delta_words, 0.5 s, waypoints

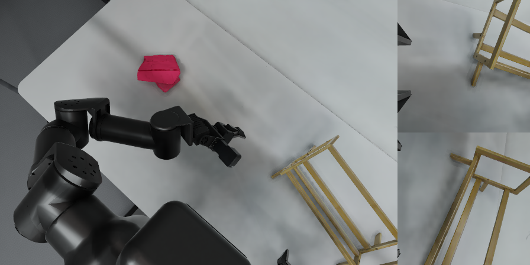R 332 908 -194, 34 60 73, 90 1 -43, 107. L 127 893 166, 65 76 -4, -56 45 -69, 58. Camera 1052, 0 98 22, 100 0 0

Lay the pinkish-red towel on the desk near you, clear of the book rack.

L left 61 up 3 away 64 tipnear 2 ccw 10 tipleft 8 open 9
